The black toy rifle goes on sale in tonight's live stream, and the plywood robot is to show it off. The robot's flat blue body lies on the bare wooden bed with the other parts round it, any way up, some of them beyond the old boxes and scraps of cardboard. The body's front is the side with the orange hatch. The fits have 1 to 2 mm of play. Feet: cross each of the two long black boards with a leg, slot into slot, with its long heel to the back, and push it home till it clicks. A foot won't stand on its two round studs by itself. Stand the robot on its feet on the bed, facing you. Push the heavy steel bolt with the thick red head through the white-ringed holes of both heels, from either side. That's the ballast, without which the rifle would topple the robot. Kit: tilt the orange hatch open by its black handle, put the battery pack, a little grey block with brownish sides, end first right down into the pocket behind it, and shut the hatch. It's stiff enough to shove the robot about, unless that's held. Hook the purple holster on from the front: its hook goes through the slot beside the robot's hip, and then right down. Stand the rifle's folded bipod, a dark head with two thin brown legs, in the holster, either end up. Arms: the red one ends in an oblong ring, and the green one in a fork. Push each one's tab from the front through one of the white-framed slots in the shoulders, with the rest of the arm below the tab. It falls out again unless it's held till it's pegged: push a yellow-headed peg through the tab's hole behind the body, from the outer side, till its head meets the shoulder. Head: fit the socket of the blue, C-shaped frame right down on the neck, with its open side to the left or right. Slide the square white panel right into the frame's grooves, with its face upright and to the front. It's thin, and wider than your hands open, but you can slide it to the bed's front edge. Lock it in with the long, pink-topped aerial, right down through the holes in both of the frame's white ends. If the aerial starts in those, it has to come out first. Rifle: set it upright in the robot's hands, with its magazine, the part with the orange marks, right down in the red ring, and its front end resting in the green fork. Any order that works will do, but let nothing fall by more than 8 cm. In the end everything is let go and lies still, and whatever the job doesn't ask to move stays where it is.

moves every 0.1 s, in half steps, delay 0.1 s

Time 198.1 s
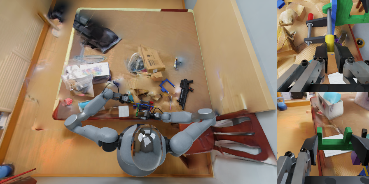C571 R498807293407533515517502599054e633720274 L486804323569571490482504402015e379733259

L522498495
L521498496
L521498496
L519498496
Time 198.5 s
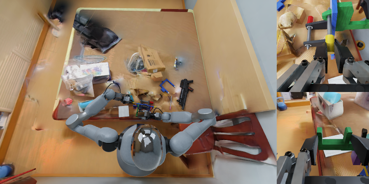C571 R498807293407533515517502599054e633720274 L490804322569571490482504402015e380735261

L520500494
L522500495
L522498495
L519498496
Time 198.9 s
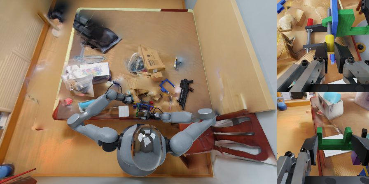C571 R498807293407533515517502599054e633720274 L494804321570571490482504402015e381737262

L512498497e505514498
L505498498e503510497
hold
hold
